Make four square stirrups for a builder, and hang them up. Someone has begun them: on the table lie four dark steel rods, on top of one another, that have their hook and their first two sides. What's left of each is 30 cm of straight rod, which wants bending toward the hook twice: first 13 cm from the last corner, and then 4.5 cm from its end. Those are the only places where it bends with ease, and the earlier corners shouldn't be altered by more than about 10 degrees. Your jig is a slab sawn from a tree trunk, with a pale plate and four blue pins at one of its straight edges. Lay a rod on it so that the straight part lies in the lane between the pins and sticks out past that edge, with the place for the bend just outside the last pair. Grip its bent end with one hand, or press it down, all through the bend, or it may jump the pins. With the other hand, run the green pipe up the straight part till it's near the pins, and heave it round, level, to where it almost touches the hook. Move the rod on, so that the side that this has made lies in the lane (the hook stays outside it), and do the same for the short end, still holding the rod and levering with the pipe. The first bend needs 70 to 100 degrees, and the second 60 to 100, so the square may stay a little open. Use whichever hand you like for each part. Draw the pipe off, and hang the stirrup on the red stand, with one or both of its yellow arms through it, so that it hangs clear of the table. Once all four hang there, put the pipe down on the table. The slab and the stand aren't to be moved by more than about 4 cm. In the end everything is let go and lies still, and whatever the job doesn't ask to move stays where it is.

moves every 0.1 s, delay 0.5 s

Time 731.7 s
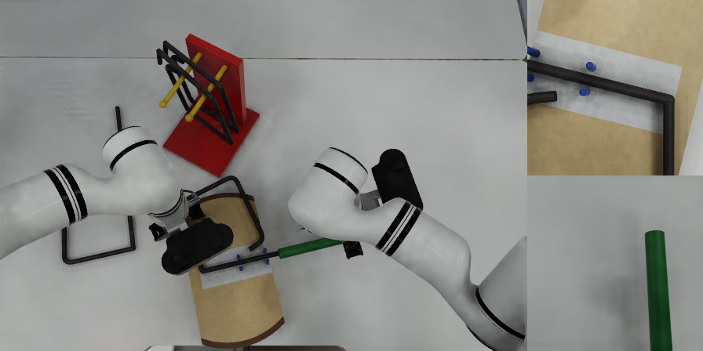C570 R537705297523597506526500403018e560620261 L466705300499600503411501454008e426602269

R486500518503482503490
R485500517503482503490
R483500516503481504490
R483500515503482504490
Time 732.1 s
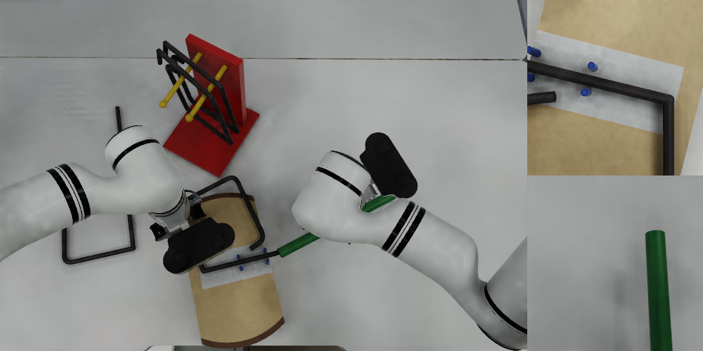C570 R535705305519597516549505413018e562619262 L466705300499600503411500454008e427602269

R482500513502483504490
R481500512502482504490
R480499511502482504490
R479500510502482504490
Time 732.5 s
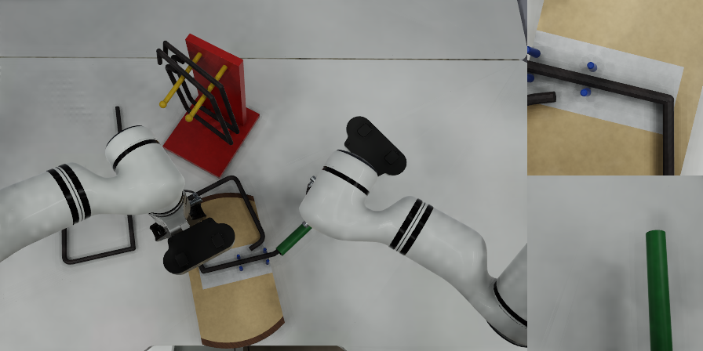C570 R529705312509597524570511430018e564618262 L466705300499600503411500454008e427602269

R478500509501482504490
R478500508501482504490
R477499506501483505490
R477499504501483505490
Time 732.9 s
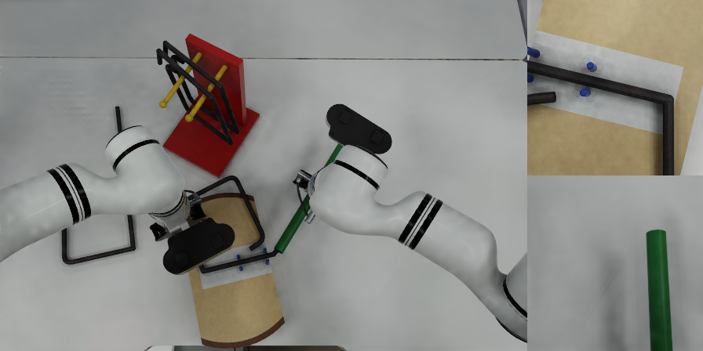C570 R522705318498596528586517451018e566617263 L466705300499600503411500454008e427602269

R478499502500484504490
R481500501500487503490
R484500500500490503490e491502500
R489500500500494503490
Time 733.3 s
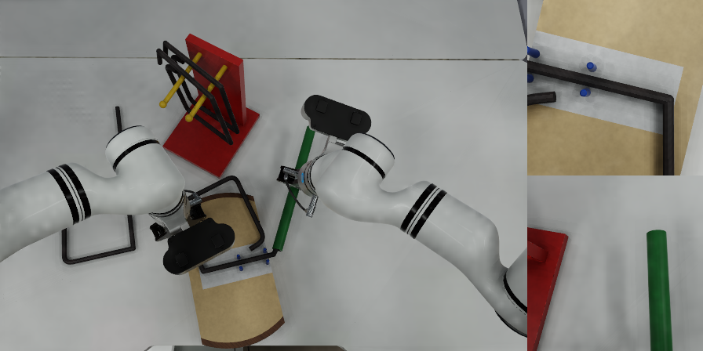C570 R514705322485595528595522477018e565615264 L466705300499600503411500454008e427602269

R490500499499495502490
R489499498499494502490
R489499498500494502490
R491499498500496502490
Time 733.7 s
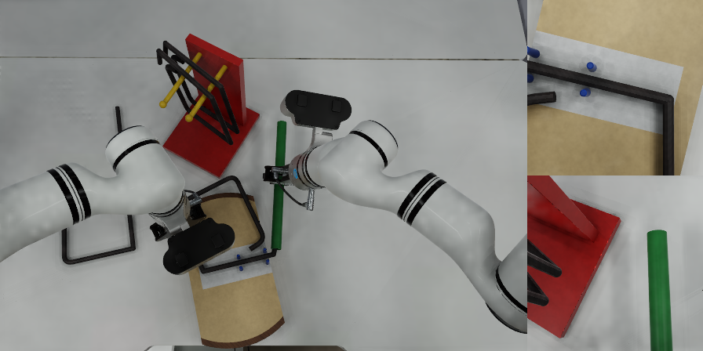C570 R507705323475594524596526498018e563614265 L466705300499600503411500454008e427602269

R491500498500496502490
R491500498500495502490
R491500498499496502490
R492500498499497501490
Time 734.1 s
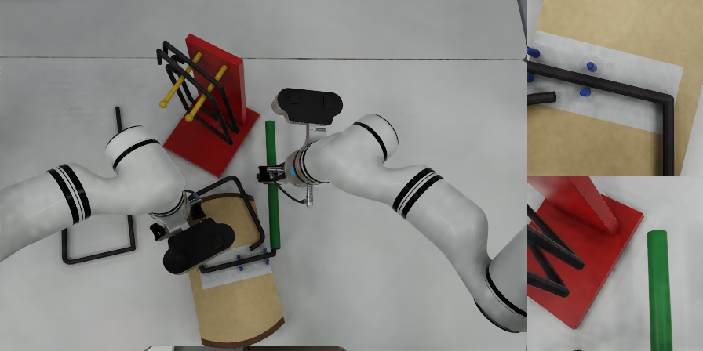C570 R504705323471593521596528506018e561614265 L466705300499600503411500454008e427602269

R494499498
R495499498
R495499499
R495499499
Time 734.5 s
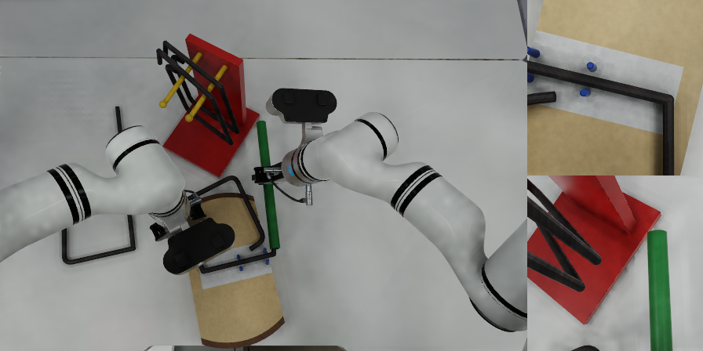C570 R502705323468593520595530512018e559614265 L466705300499600503411500454008e427602269

R495499498
R496499499
R497499499
R498499499
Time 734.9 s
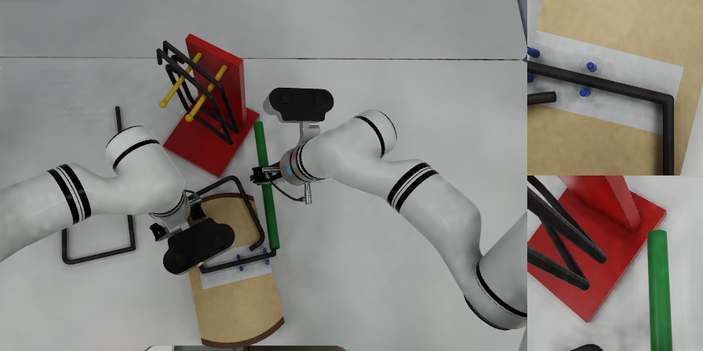C570 R501705323468593519595529513018e558614266 L466705300499600503411500454008e427602269

R498500499
hold
hold
R507501501499507501490 L500500499
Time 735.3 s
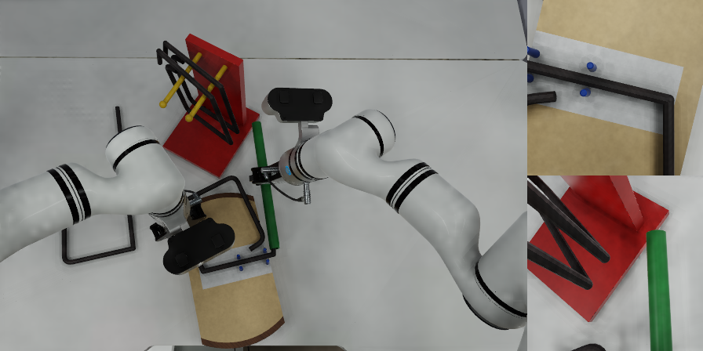C570 R501705323468593519595530514018e558614266 L466705300499600503411500454008e427602269

R514501503498513501490 L500500498
R514493504499510501490 L501492498
R511485504500506500490 L501485499
R508481509501503500490 L502480501
R506481512501501501490 L502480501
R506486520501500501490 L502484493
R505490525501500502490 L502488485
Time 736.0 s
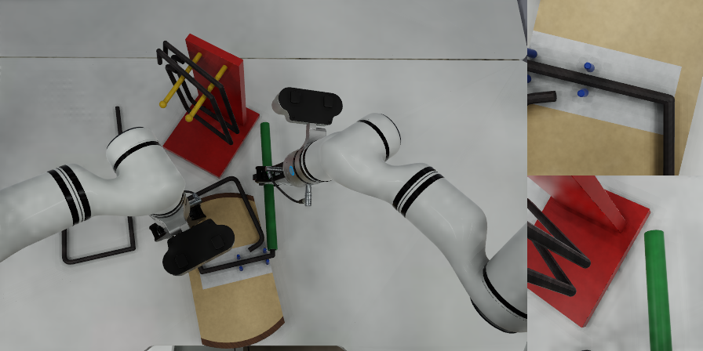C570 R503704322468593520595532501018e561614265 L465705299498600503411500455008e426601269

R519495520501505501490 L501493490499496497492
R532498512501509499490 L499495499499491494492
R545502510501511497490 L500494502499489492492
R533503507501507497490 L501496500499493495492
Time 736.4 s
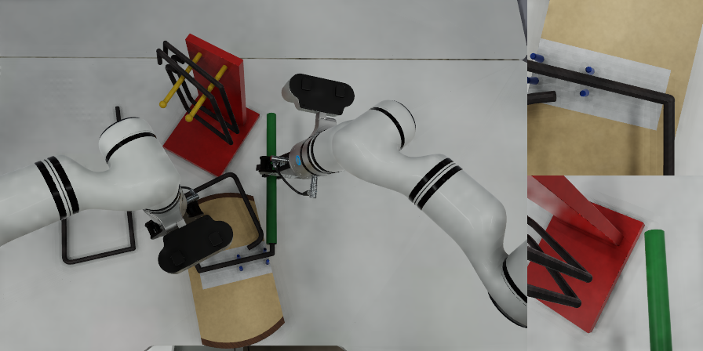C570 R504698325466592520594535499018e564612266 L465698299498600503411500455008e424598270

R531505498499510496490 L501495501498491493492
R535505491497515495490 L503493502498487489492
R545508489497517493490e518510488 L500492503498484488492e476509484
R545507490497517493490e515510488 L500492501498483488492e476510482
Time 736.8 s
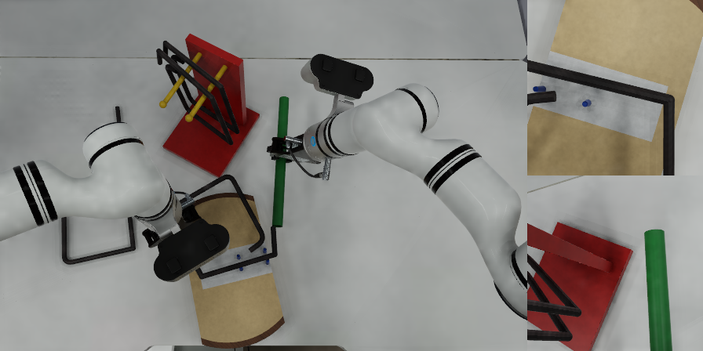C570 R510695331465591524592537491018e566611267 L466696296503600502415504448008e419597269

R542508488496517493490 L499492500498483489492
R542506489496518493490 L499491501498484488492
R543506489497517493490 L501490503499484488492
R543506489497517493490 L499491503499484488492
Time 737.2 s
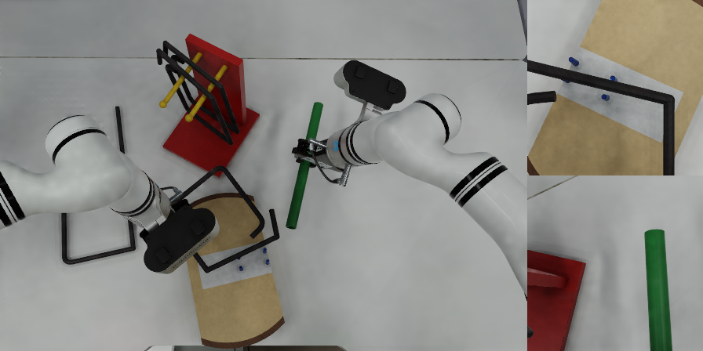C570 R521696329473593526590534473018e573612264 L466694296515599501424512436008e412598265

R543506488496517493490 L500490503499484488492
R542505488496517493490 L499490503499483488492
R542505489497518493490e504508492 L501490503499484488492
R542505489497518493490e503508492 L500490503499483488492
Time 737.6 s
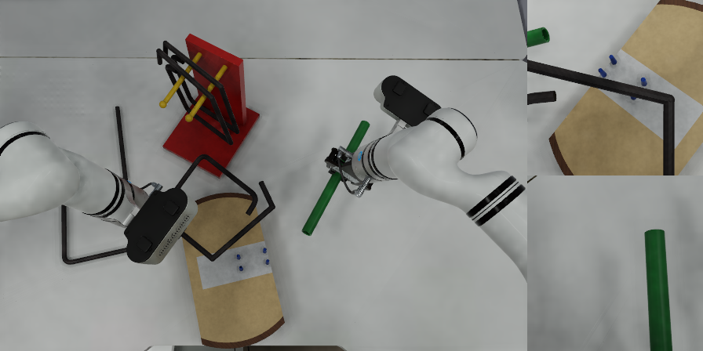C570 R535699323486596526581526448018e578615260 L466691296530595504443521420008e403601258

R541507486496517494490 L500489503500484488492e487513471
R540505486496517494490 L499489503500484488492e490514470
R543504487496518493490 L500491503499484488492
R543504488496518493490 L500491503499484488492
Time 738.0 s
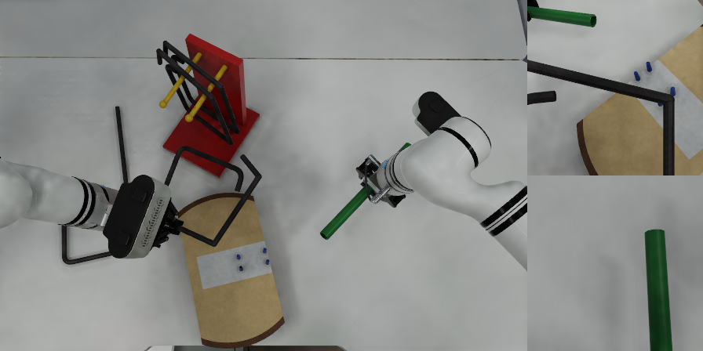C570 R549701317499598522567517427018e581616257 L466687297544589510467527410008e396604249

R543504488496518493490 L501490505499484487492
R543504487496518493490 L501491505499484488492
R528502492498510495490e499503498 L502491507498484488492
R515500498499503497490e498504498 L502491508498485487492
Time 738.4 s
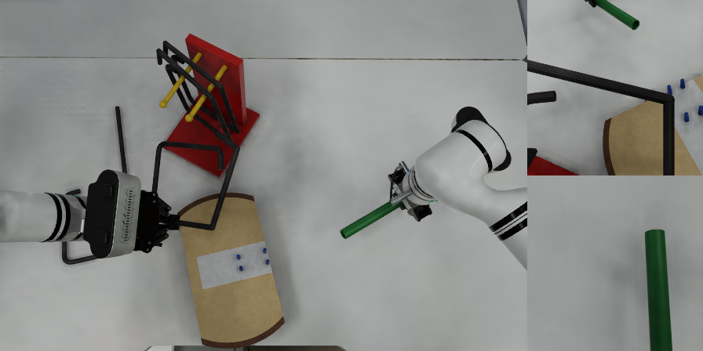C570 R563703312510598515547508412018e583618255 L466684298554582521492529405008e391608238

R506500499 L502492510498484486492
R507499499 L502494510498484487492
R507499501 L503494511498485487492
R507499501 L504493513498486486492
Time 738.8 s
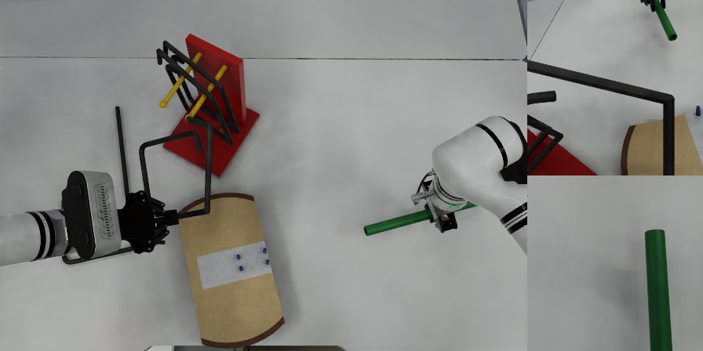C570 R578705306519598505523501403018e583618255 L466681300561572533521525406008e389613227

R505499501 L504495515497485486492e516519486
R503499500 L504496516496486486492e518520489
R503499500 L505498518496487485492
L506498519496486484492
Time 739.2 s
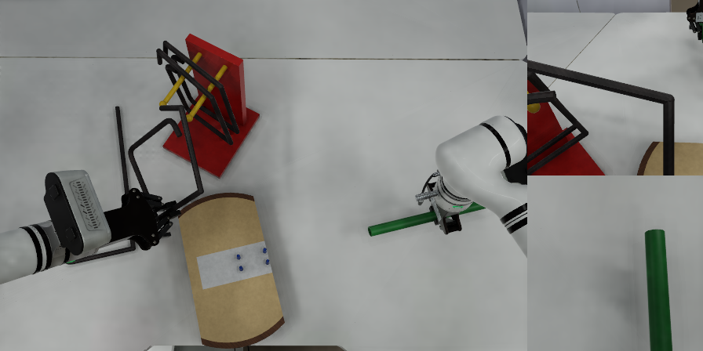C570 R578705306519598504523500403018e583619254 L467679303565562544544516412008e392618219

L506498519496486485492
L505497519496487485492
L508497523498489486492
L511498526499490487492
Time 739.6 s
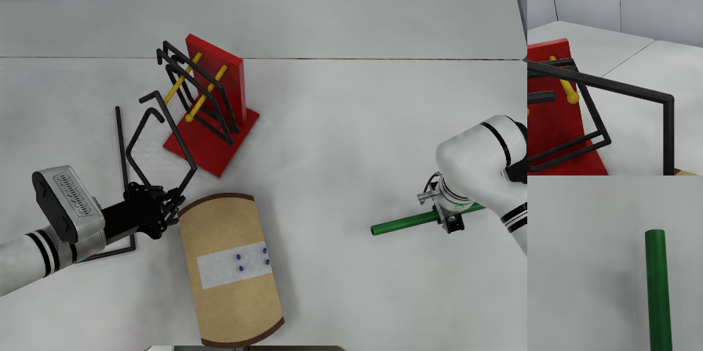C570 R579705306521598504523500403018e583619255 L468679309566552554562501422008e398625214

L516497528501495490492
L516496526503498494492
L515495522503500495492
L513495517503500496492
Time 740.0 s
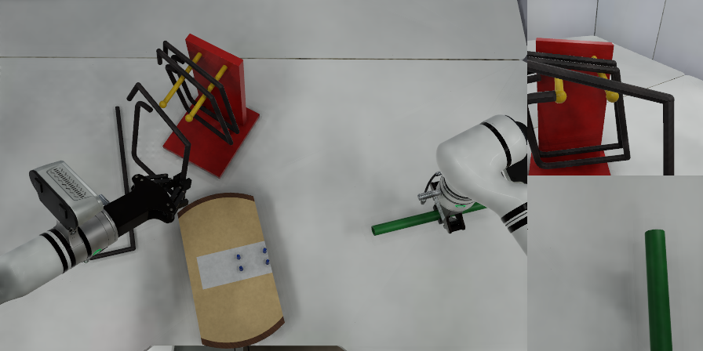C570 R579705306521598504523500403018e583619255 L470680316565544562573486433008e404630214

L508495512502499496492
L507497509501500497492
L505500509
L505499508502500498492
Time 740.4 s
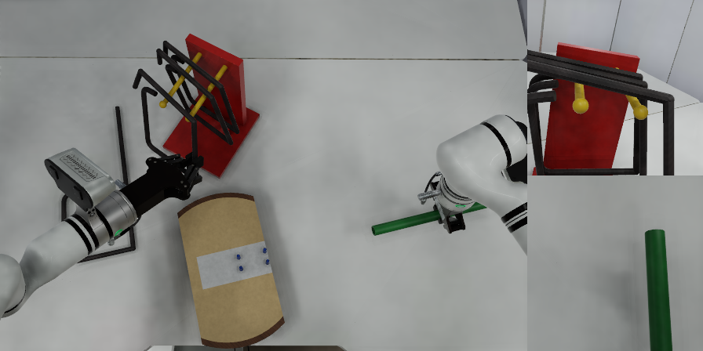C570 R579705306521598504523500403018e583619255 L475681325565536566575479437008e413635219

L505499506
L504498506e499498507
L504497506e497497507
L500498507
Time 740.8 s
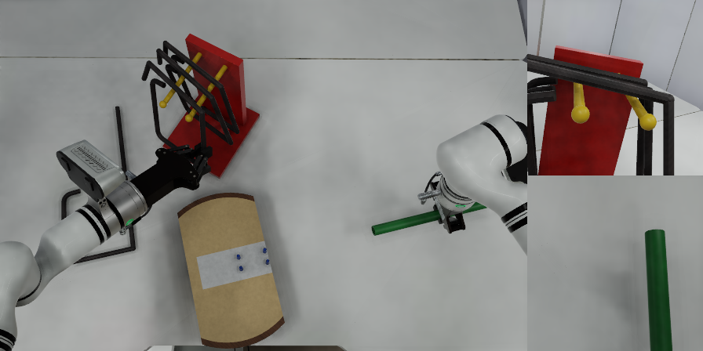C570 R579705306521598504523500403018e583619255 L478682329566534567575478437008e417636223

L500499506501499498492
L501498505
L501498503
L500498502
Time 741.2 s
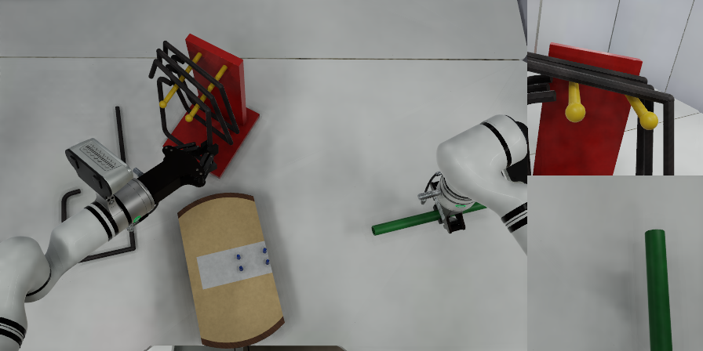C570 R579705306521598504523500403018e583619255 L480683331567532567574478436008e419636226

L500498501
L499498501
L499498501
L499498501
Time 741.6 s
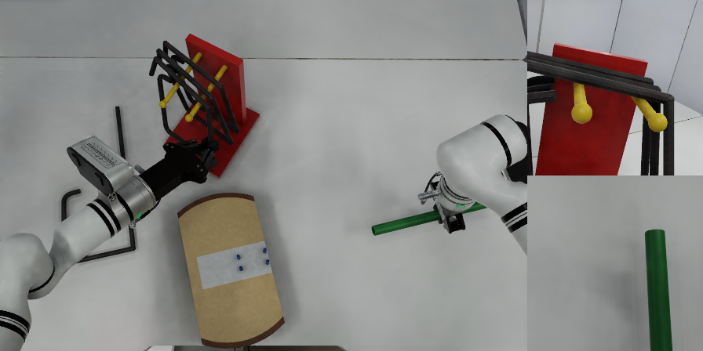C570 R579705306521598504523500403018e583619255 L480683333567531568574478437008e420636228

L499498501
L500498501
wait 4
L500500500500500500514
L500500500500500500511
L500500500500500500508
hold
hold
hold
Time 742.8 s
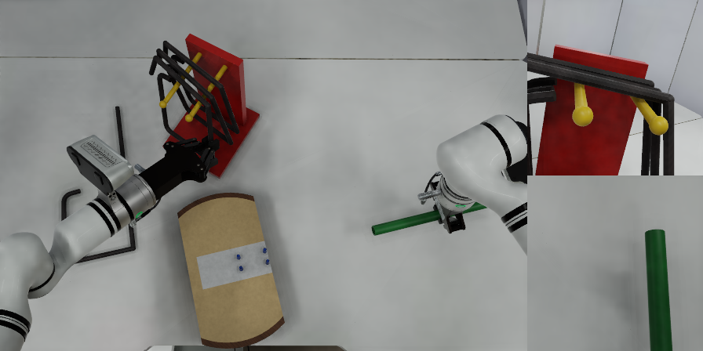C570 R579705306521598504523500403018e583619255 L481683333567530568574478437009e420636228

L493500493499500501500
L486498487498500501500
L477504487492498502500
L474511489487497503500
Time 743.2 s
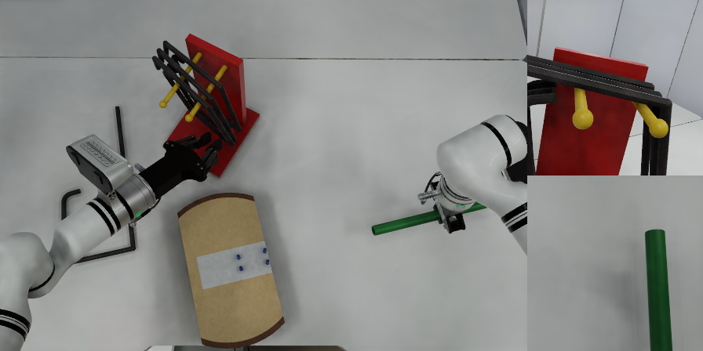C570 R579705306521598504523500403018e583619255 L481682333567530568574478437018e420636228

L473514493485497504500
L473517495483496504500
L475515497484497505500
L476514497484498505500
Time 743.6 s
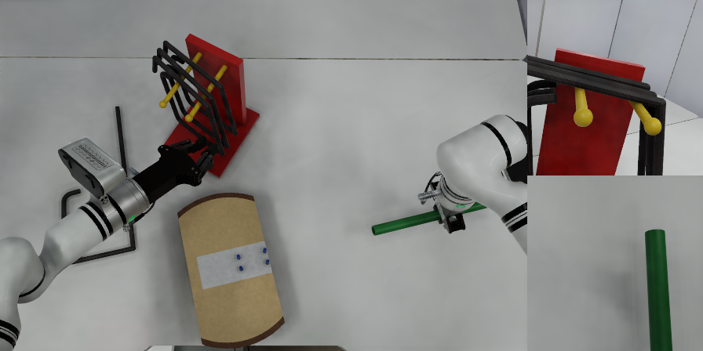C570 R579705306521598504523500403018e583619255 L478682330567532567574475438018e416635226

L477513496484497506500
L478513495484497506500
L479511495486497507500
L480512494486496507500
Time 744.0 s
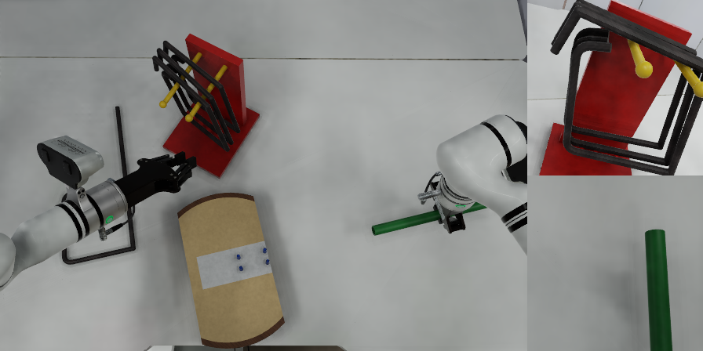C570 R579705306521598504523500403018e583619255 L468688326562550560578462451018e404628228

L482511492486496508500
L482510492486495509500
L484508491487495510500
L486508490488495510500
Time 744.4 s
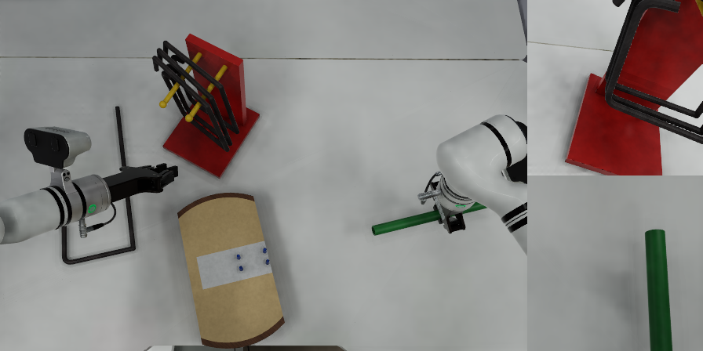C570 R579705306521598504523500403018e583619255 L460694324556568548583456466018e397617237

L486508490488495510500e508489518
L487508489488494511500
L488508487488494512500
L490507486488495512500
